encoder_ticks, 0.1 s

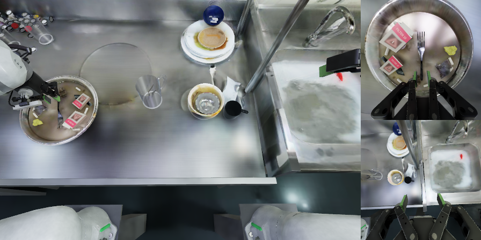R joints -3 -63 -8 -161 -4 125 -5, 343 -362 379, 47 1 -88, -2 -100 -2, 88. L joints 16 21 10 -131 -11 153 -161, 487 541 39, 3 -1 -100, -28 96 -2, 31. Camera 74 3 699, 43 -1 -90, -1 -100 0
2016,1326,1956,217,2004,3467,1992,88,2226,2287,2161,563,1922,3784,217,31

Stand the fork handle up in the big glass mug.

2016,1326,1956,217,2004,3467,1992,88,2176,2307,2204,572,1867,3801,252,32
